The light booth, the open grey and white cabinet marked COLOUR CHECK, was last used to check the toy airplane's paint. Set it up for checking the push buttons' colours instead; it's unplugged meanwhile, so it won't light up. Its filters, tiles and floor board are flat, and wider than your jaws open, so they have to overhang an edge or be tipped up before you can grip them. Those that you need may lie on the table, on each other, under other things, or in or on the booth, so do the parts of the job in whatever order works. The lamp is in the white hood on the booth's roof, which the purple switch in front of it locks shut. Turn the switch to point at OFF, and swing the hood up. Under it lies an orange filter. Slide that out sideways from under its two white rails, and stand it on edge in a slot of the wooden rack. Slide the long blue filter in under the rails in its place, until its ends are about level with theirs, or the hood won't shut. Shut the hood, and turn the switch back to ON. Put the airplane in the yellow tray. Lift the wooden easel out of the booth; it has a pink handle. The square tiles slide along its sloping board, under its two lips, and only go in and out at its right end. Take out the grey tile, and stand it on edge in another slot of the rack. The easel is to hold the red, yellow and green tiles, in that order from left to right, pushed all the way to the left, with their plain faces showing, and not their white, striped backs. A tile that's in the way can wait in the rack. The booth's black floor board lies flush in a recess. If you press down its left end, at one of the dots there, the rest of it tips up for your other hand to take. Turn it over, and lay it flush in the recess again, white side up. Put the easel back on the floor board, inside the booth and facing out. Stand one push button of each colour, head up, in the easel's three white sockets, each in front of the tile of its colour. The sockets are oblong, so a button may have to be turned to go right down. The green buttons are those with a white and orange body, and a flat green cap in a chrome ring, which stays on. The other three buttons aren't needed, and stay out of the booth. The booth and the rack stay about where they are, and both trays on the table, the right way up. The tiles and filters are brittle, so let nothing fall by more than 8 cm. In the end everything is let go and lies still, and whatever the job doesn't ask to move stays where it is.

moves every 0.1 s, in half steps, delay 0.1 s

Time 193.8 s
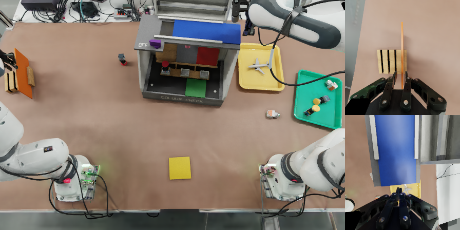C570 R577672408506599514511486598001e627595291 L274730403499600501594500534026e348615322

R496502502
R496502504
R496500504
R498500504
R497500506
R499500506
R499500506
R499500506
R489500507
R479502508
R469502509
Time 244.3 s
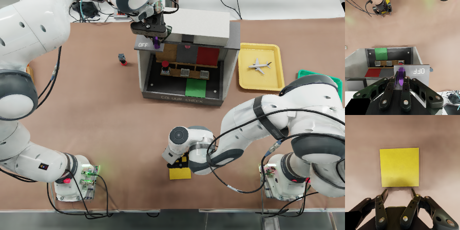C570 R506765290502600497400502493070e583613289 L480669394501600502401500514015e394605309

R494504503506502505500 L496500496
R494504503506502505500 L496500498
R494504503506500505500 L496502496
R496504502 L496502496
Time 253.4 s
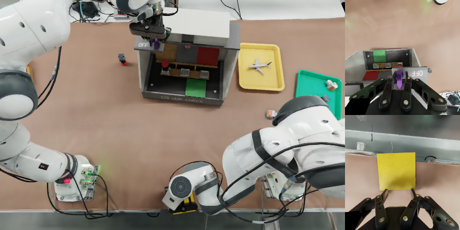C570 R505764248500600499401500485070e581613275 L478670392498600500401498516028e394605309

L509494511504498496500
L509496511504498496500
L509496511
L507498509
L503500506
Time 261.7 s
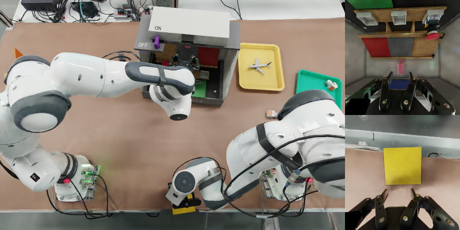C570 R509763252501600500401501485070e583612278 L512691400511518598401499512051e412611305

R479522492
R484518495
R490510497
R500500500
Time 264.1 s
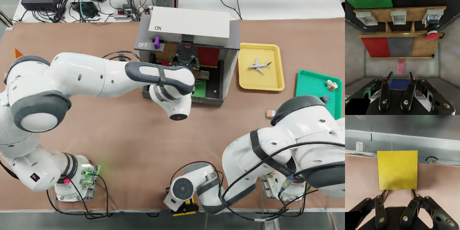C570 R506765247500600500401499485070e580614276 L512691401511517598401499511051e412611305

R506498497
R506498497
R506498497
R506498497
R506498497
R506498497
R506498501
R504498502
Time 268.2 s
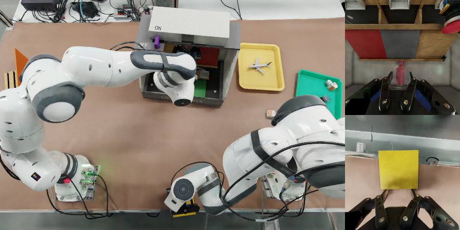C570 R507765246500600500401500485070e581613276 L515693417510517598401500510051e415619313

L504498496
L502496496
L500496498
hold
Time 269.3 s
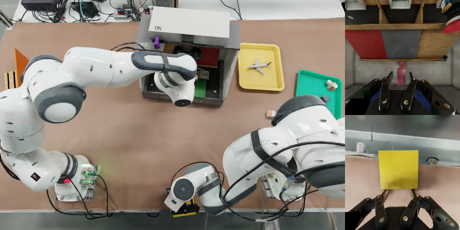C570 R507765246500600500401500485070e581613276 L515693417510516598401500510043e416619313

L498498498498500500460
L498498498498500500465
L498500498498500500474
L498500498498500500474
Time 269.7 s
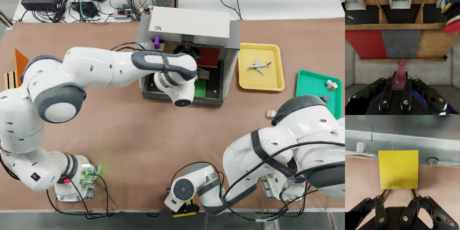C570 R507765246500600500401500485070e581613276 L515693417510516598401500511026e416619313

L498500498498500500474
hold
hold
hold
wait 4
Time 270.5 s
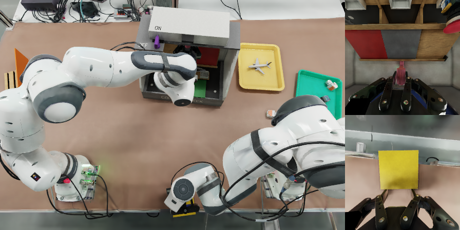C570 R507765246500600500401500485070e581613276 L515693417511517598401500511026e416619313

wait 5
R499484510
R496466518
R496440524
R498418526
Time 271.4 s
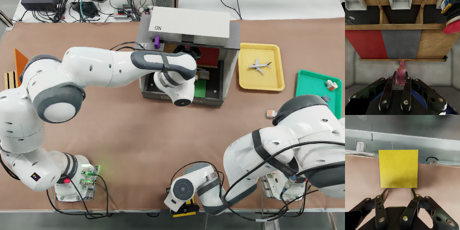C570 R506763248500600501401500484070e583611276 L515693417511517598401500511026e416619313

R506404527
R514400527
R531408535496504498500
R547418540494504497500
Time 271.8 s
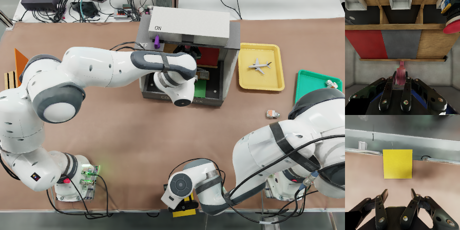C570 R505747253500600500401500484070e592605277 L515693417511517598401500511026e416619313

R558426547494504497500
R562432552494502499500
R563432554
R563432554
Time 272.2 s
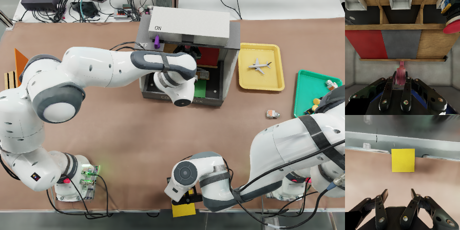C570 R512737260501600498401501483070e604599276 L515693417511517598401500511026e416619313

R563430554496504502500
R562430552496504502500
R560430552
R557432553496504502500
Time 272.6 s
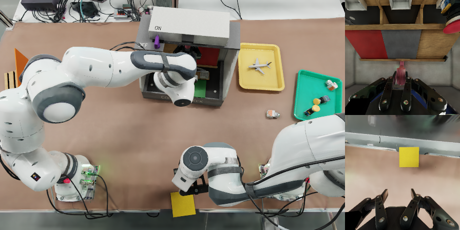C570 R518728267502600497401501484070e615595273 L515693417511517598401500511026e416619313

R555432553496504502500
R555432555494504501500
R553432555494504503500
R553432555494504503500
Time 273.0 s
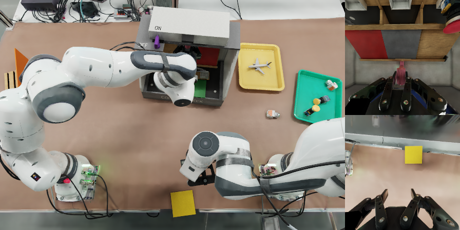C570 R526717276503600495401502484070e629593268 L515693417511517598401500511026e416619313

R553434555494504503500
R552434553494504503500
R552434551494504503500
R550434549494504503500
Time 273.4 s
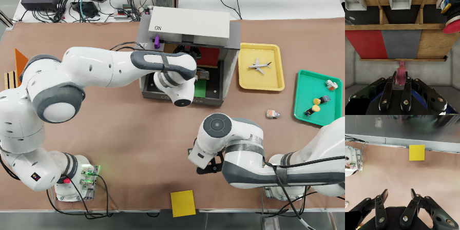C570 R533707284504600494401503484070e639593265 L515693417510517598401500511026e415619313

R548434548493504505500 L498486502
R548434548493502505500 L498472502
R548434548493502505500 L498460496
R546434548493502505500 L499448492
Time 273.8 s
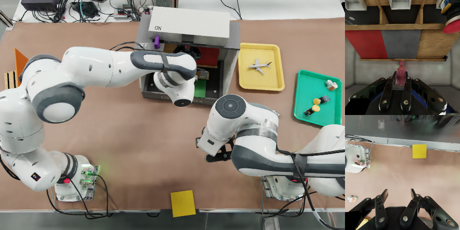C570 R540697292504600493401502484070e647594262 L514692416510518598401498510026e415618312

R544432550493504505500 L501450470
R542432552494502503500 L504452452503502494490
R541428554494502503500 L502456430505502494490
R539428556 L500458414505500494490
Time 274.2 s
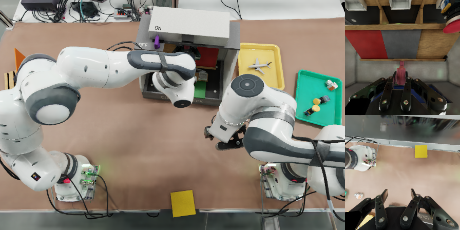C570 R547687298503599489401501484070e653595260 L514691410510520598401497510026e413615309

R539428560 L499458403507500493490
R539430560498502502500 L497458399507500491490
R539430560 L497458399507500491490
R539430562 L495458403505500488490
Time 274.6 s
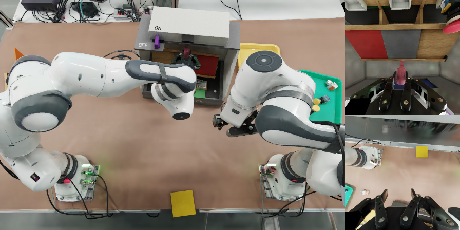C570 R553677306503599488401501485070e657596259 L512690395509520598401495510026e412610303

R539430562498500502500 L494458405505500488490
R539430562 L496456405505500486490
R541430562496500502500 L496456405507500487490
R540430564 L498454405507500487490
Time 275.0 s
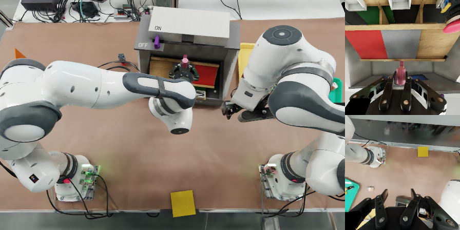C570 R560667314503599486401501484070e658597259 L510689380509520598401494510026e410606297

R538430564 L499458403505500486490
R538430564498502500500 L501458404505500486490
R538430564 L501458404505502486490
R536430563 L500456406505502486490
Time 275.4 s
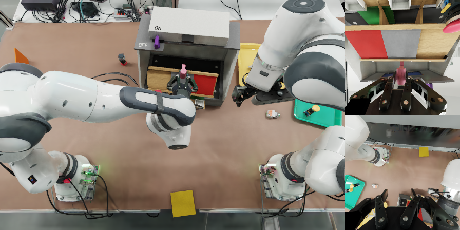C570 R567657321503599484401500485070e659597259 L508689366509520598401493510026e408604291

R536432565498500500500 L490458409505500484490
R534434567 L482460412505498484490
R528440565496500500500 L467462419505498484490
R523448562 L456466426505498484490
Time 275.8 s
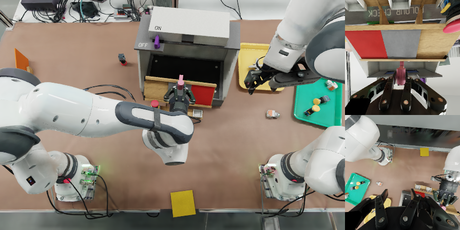C570 R573648327501599484401499485070e659597260 L504689354508520598401493509026e406601286

R508468551 L446468431505498484490
R496484540 L442470433505498484490
R489498529 L442468435505496484490
R490502523 L444466433505498484490
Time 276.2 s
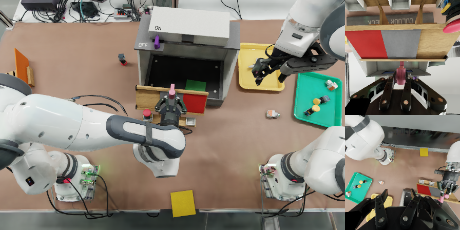C570 R575644330501598482401498485070e658596262 L492692343505520598400493506026e401598280

R492502521 L446464433505498484490
R492502521 L448464431506498482490
R492500519 L448466433506498482490
R495500516 L448468433506498482490
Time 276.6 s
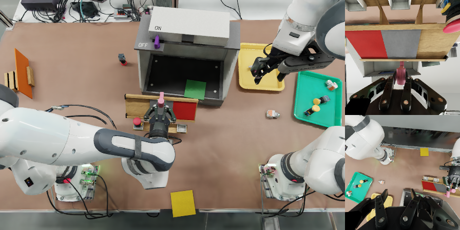C570 R575644332502598483401499485070e656596263 L480694334502520598400493503026e396596274

R497500510 L448472435506496482490
L448476435506494482490
L449480437506494482490
R502498496 L451484439506494482490
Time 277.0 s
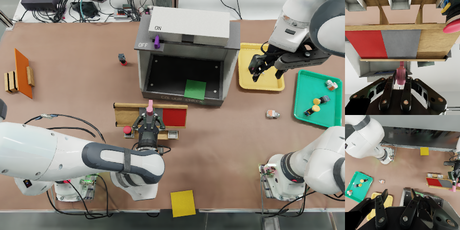C570 R574644334503598482401500485070e654595264 L468696325497520598400493499026e392595269

R502500496 L451488439506494482490
R502500496 L451490441506494482490
R502500496 L453492442503494484490
R502500496 L459490444503494484490
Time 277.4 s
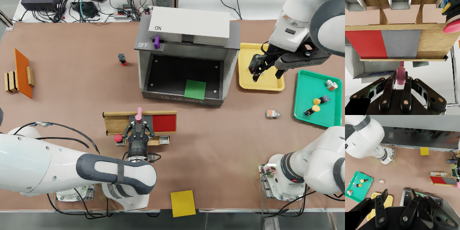C570 R574644334503598482401500485070e654595264 L456701318492519598401493493026e391594267

R502500496 L476484454504496482490
R502500496 L491488463506498482490
R502500496 L503494470506500482490
R502500496 L506500474503500484490
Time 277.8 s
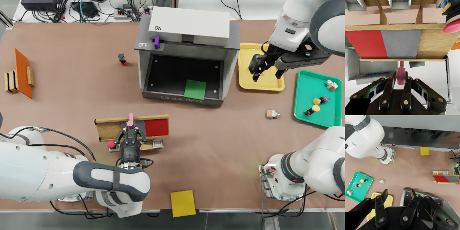C570 R574644334503598482401500485070e654595264 L450702314490519598401494491026e390594265

R502500496 L512504475503500484490
R502502496 L518508476501500486490
R502502496 L524510476501500486490
R500504496 L528510478501500486490
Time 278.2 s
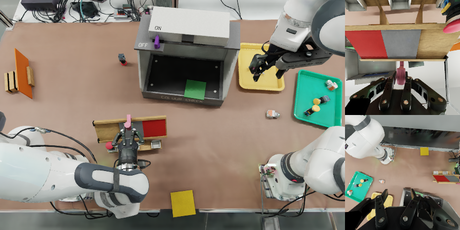C570 R574643333502598482401500485070e655595264 L448705314489519598401495490026e392595266

R500504498 L530508479503502486490
R500506498 L534508481503502486490
R500504498 L538506481503502486490
L542500482503504486490
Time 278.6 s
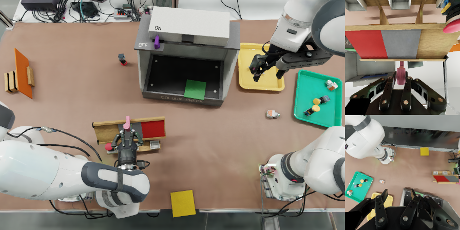C570 R575644333503598482401500485070e655595263 L446709313488519597401494489026e395596268

L546494482503504486490
L550488484503504486490
L550484484503506486490
L550484484503506486490
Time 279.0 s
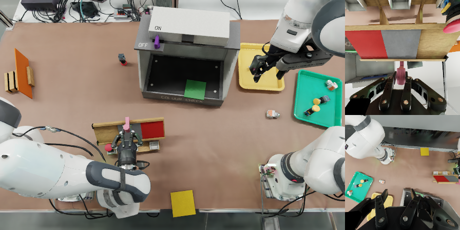C570 R575644333503598482401500485070e655595263 L446709313487519597401494488026e397596268

L547484486503506486490
L543486488503506488490
L533492493503504490490
L516498499
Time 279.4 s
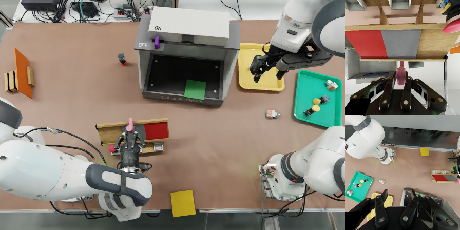C570 R575644333503598482401500485070e655595263 L452707311491518598400500491026e398596269

L504504504
L497504506
L496502504
hold
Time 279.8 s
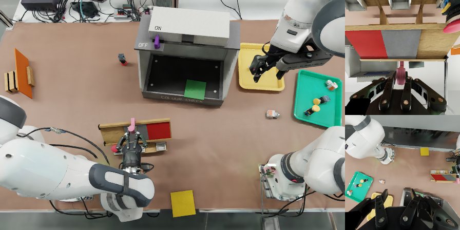C570 R574644333502598482401500485070e655595263 L452708311491518598400501490026e399597269

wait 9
L498506502498502500490
L498516504
L498516504
L496524504
L496530504496500502490
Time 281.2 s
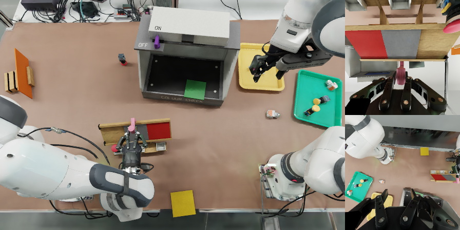C570 R574644333502598483401500485070e655595263 L452708311492517598400501491026e400597269

L496536504
L498538502
L498540502
L498540504
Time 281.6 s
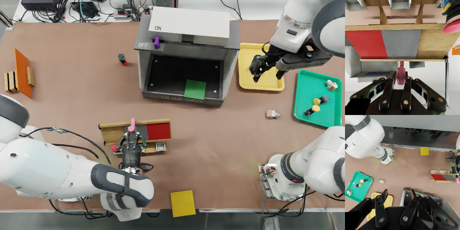C570 R574644333502598483401500485070e655595263 L452710311492518598400501492026e401597270

L498540504
L498534504
L498528504
L498522504
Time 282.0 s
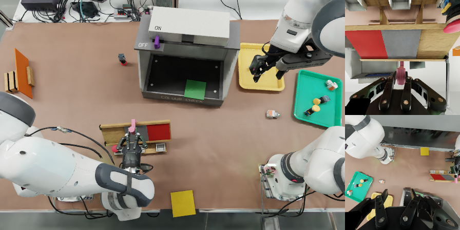C570 R574644333502598483401500485070e655595263 L452712311493518598400501493026e403598271

L500518504
L500518504
L500518504
L500518504
L502514500
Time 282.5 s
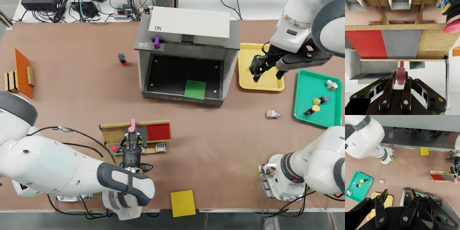C570 R574644333502598483401500485070e655595263 L451714312492519598400500492026e404599272

L502510498
L502504498
hold
hold
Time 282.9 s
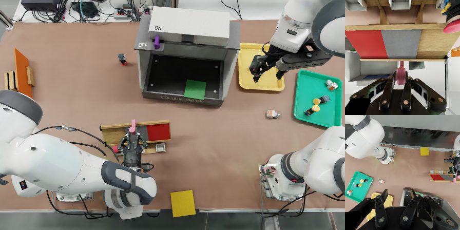C570 R574644333502598483401500485070e655595263 L452714312491519598400500491026e406599272

hold
hold
L500500500500502502526
L500500500500502502526
L500500500500502502526
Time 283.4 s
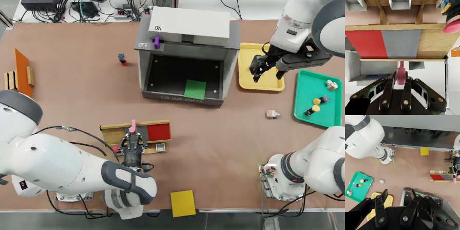C570 R574644333502598483401500485070e655595263 L452714312491519598400500491033e406599272

L498502498498502502518
L496506498498500502507
L496506498
L496506498
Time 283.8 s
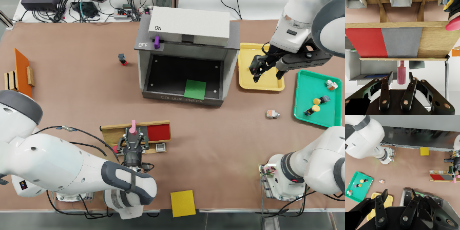C570 R574644333502598483401500485070e655595263 L452714312491518598400500491052e406599272

L496506498
L496506498
L496506498
L496506498
L496504498
L496502498
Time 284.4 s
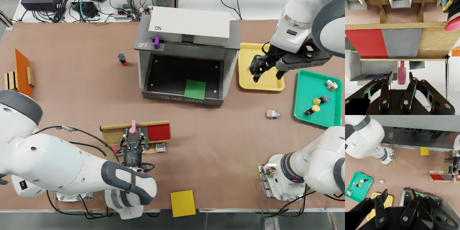C570 R574644333502598483401500485070e655595263 L452714312492519598400500492052e406599272

L496502500
L499496472
L501490444
R479514484504494496500 L501476422498498500500
R460526470509488495500 L504462412
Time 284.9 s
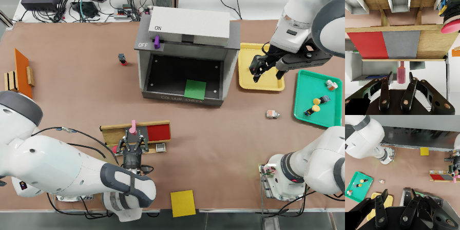C570 R574644333503598483401500484070e655595263 L452714307493520598400499493052e405599271

R444538455513484493492 L502436432494496499500
R436544448515480493492 L498414460490494501500
R436546448517480493489 L493392485486492501500
R440546450517480493500 L492380499484494497500
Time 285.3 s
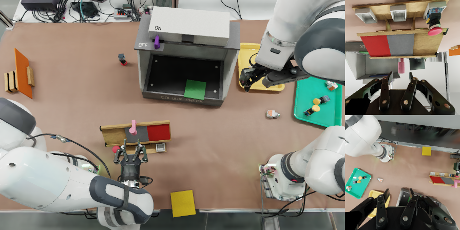C570 R563650324508599492404505474060e654595262 L452706297491525596400496492052e393596264

R440546452517480493493 L487376507482494494500
R440546454515480493500 L481378510484496495500
R437546458515480491492 L477384512482496496500
R435548460515480491495 L477392508482496496500
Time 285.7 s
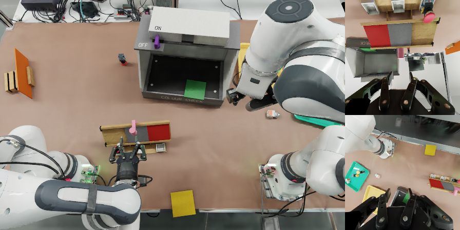C570 R554657316511599502407511464052e652595262 L452688298489533594401495490052e369594256

R431550464515478491492 L478398504480496496500
R429550464515478491500 L480402500478496496500
R427550465515478489492 L482406496476496498500
R427550465515480489500 L486404495472496498500
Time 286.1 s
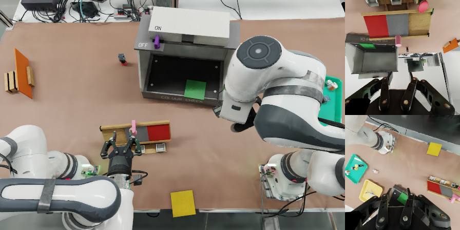C570 R545663310513598511412517456046e649594263 L450675299489539591401494490052e354597252

R425550467515480489492 L489404489464494499500
R422550469513480489500 L487402485458494500500
R420548471513478489492 L488412479449494504500
R416546472513478491500 L492422473445496505500
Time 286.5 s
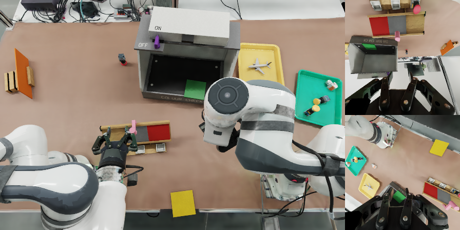C570 R534671303515596523419526447036e640593265 L449660298488557581401492491052e343599254

R412544474515478491492 L497454468441498505500
R412544474515480489500 L503480464441498505500e502494522
R410546476515480489492 L505500464441498505500e510492525
R408548476513480489495 L507510466441500505500
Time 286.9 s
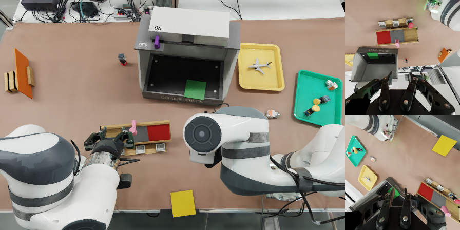C570 R524677299515593534426533442029e631593268 L449657294487575565401488494052e341600256

R406550478513480489491 L506506478440498503500
R405550480513480489495 L507502487440498499500
R405552482513480489491 L509510507440496495500
R405552482513478489500 L508520521441494491500
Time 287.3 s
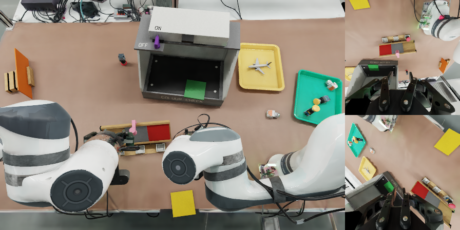C570 R511685294514588546436543436018e617595272 L450659294487591539401487498052e341599260

R405554483513480487492 L507542531447492487500
R405554485513480487500 L505560537453490486500
R407554488513480487492 L503578534463490489500
R411554490515482487500 L501588530469490489500
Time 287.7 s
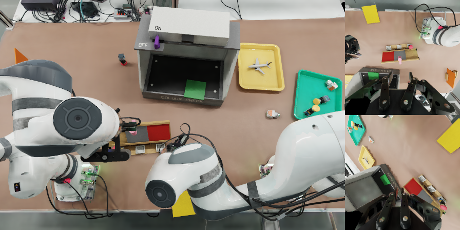C570 R498693291509583555447551432010e604599274 L451667301492598519400493496052e340599263

R412554494515482485493 L500592528473492490500
R414554496517482485500 L500590528475490490500
R414554498517484485495 L499590530477490490500
R414556500517484485500 L501588532477490492500
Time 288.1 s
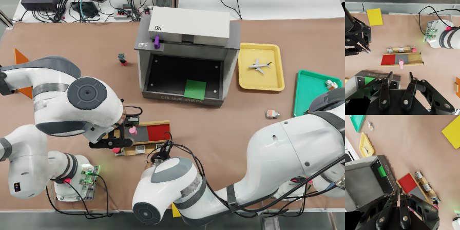C570 R485700288505577564458560432003e590606275 L451681305497600509400498494052e340599265

R413556504517484485500 L502590526478490494500
R413556508517482485500 L502594520482492496500
R413556512518482483500 L503588512486494499500
R412556516518482482500 L504582504490494499500
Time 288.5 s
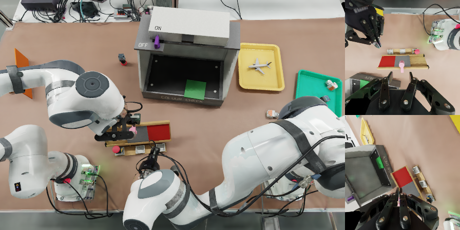C570 R473708286499570571467567433002e579615274 L451693309500600503400500493052e342598267

R414556520520480482490 L504554500492494501500
R414556522520480482497 L504530500494494501500
R415558527520480482497 L504512502494494501500
R415556529522482482500 L504502504494494499500
